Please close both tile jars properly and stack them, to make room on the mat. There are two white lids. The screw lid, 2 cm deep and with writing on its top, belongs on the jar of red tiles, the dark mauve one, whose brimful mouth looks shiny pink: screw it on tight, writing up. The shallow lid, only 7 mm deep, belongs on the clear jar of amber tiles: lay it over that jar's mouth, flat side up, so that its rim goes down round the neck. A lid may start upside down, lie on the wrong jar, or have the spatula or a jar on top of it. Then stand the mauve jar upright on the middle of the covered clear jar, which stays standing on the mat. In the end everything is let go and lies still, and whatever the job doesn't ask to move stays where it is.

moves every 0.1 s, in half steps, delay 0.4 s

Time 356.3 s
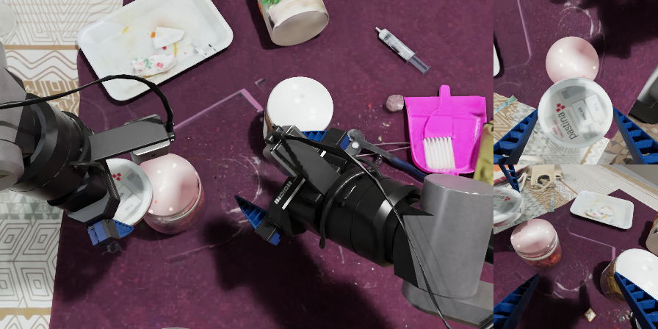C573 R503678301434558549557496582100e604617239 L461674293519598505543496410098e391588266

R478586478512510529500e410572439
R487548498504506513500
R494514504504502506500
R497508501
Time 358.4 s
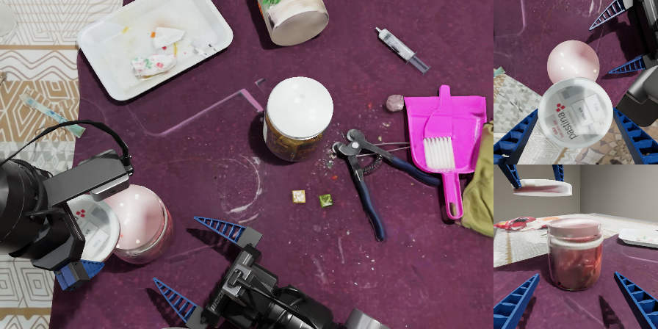C573 R478701280415510552552499585100e581657211 L451674281517598507555497416098e383583254

hold
R490500506
R480500512
R458498526
R440498535
R443496534e461512545
R454498528e471506544
R466500519
R473498513
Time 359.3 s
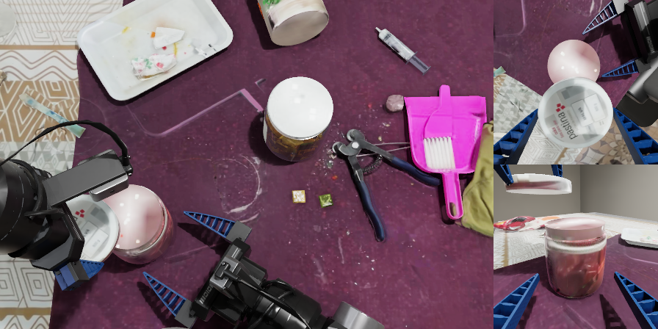C573 R470701285415511552552500585100e577658215 L451674281517598507555497416098e383583254

R484500510
R490500506
R496500504498500499460
R499500502498500499460
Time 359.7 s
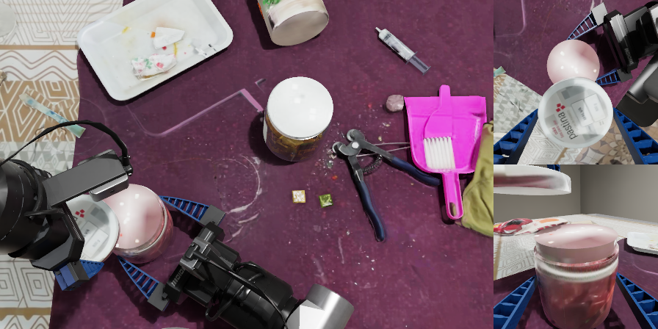C573 R463701289415510552552500585100e572660220 L451674281517598507555497416098e383583254

R499500502500500500460
R499500502500500500460
R499500502500500500460
hold
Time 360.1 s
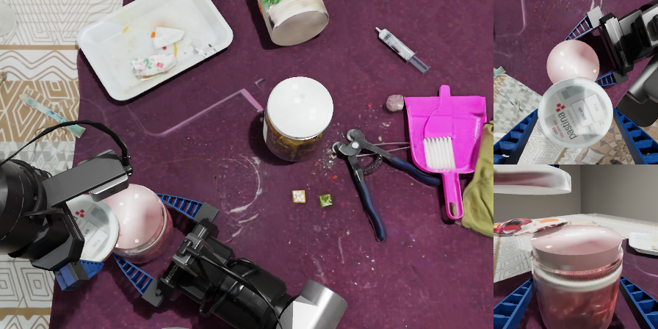C573 R462701290415511551552500586099e570660221 L451674281517598507555497416098e383583254

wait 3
L507504504
L513508509
L529520519
L540528527498500499490
L548530529
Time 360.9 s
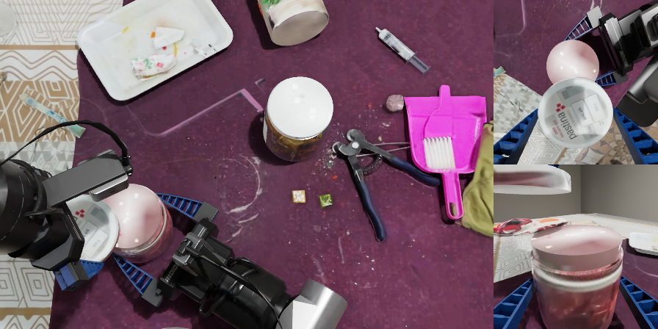C573 R462701290415511551552500586099e570660221 L451674281517598508555497416098e384584256

L547530531498502499490
L532532521
L517534511
L505530503
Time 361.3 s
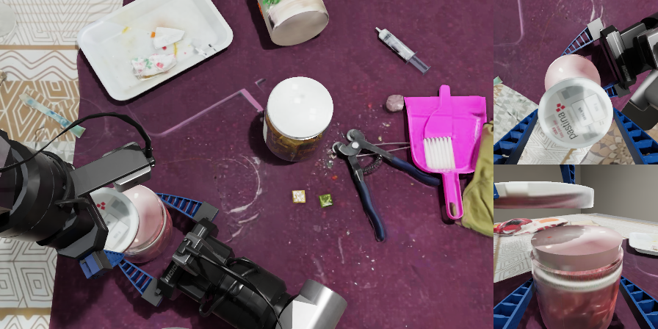C573 R462701290415511551552500586099e570660221 L458679286518598507555496416098e388589263

L499524497
L499516497
L499514497
L499510497
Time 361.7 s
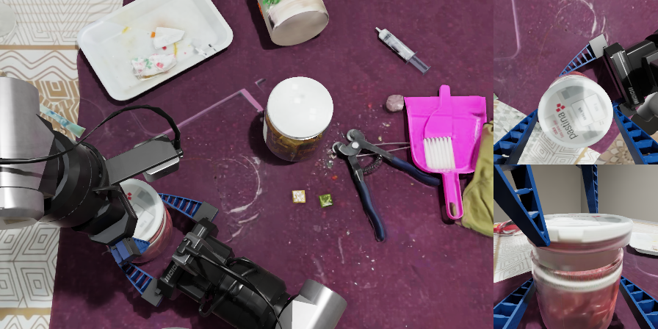C573 R462701290415511551552500586099e570660221 L463686289518598506554495416098e392594269

L501506498
L501506498
L499506497
L499504497
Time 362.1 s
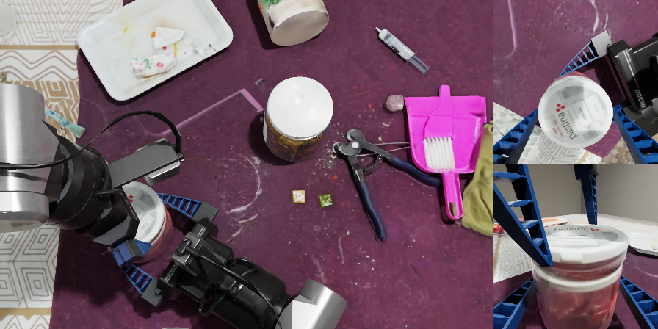C573 R462701290415511551552500586099e570660221 L463688289519598507554496416098e392596269

L499504497
L499506497
L499504497
L499504497
L499504497
L499504497
L499504497
L499506497
L499504497
L499504497
L499504497498500499505
L500504500
L500504500497520501500
L500502500497540501500
L498502499495550502500
L498502499495552502500
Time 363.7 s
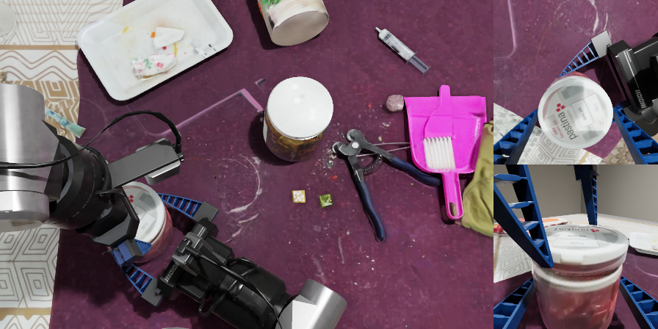C573 R462701290415511551552500586099e570660221 L463688289519598506553495416098e392596269

L500502500495554502500
L500500500495554502500
L500500500495554502500
L500500500496554500500e519518516
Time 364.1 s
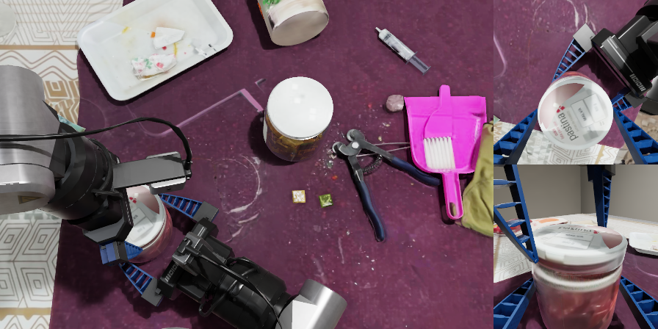C573 R462701290415511551552500586099e570660221 L463688289519598497520493402098e394596271

L500500500496556500500e521518515
L500500500495554502500
L500500500495554502500
L500500500496556500500
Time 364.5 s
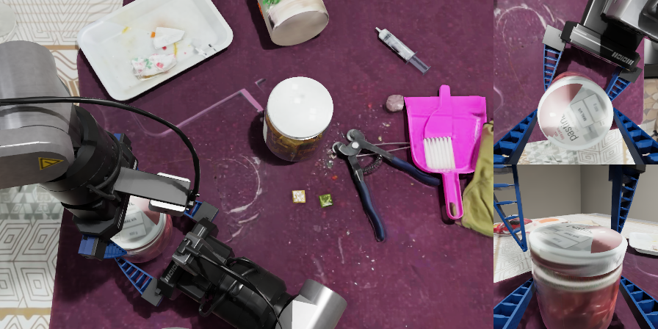C573 R462701290415511551552500586099e570660221 L463688289515598486478490403098e398598274

L500500500497554501490
L500500500496554503490
L503498499495546502490e535482520
L504498497496534500490e529476517
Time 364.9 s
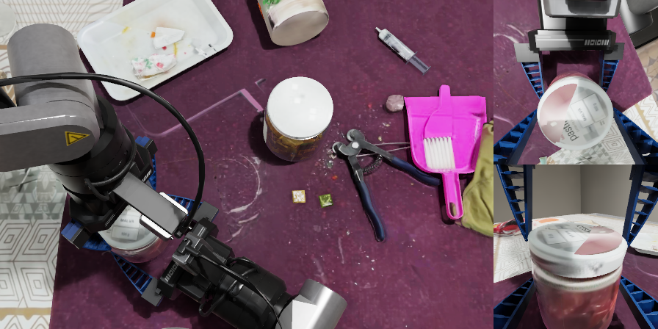C573 R462701290415511551552500586099e570660221 L462688289507597479440487421098e403600278

L502498496497526501490
L503498495497522501490
L503498495497516501490
L505498494498512499490e516478508
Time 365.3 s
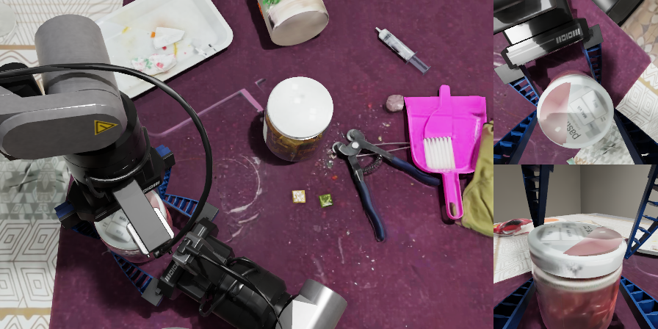C573 R462701290415511552552500586099e570660221 L462688289499597476418485445096e408599281

L504500493498508499490e512478506
L503498495
L504498493
L504498493
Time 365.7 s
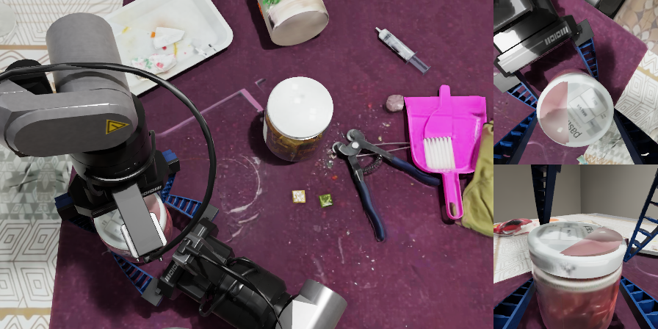C573 R462701290415511552552500586099e570660221 L462688290496597476412485454096e411597282

L504498493
L504498493
L504500493
L503500495
L503498495
L503498495
L503500495
L503500495
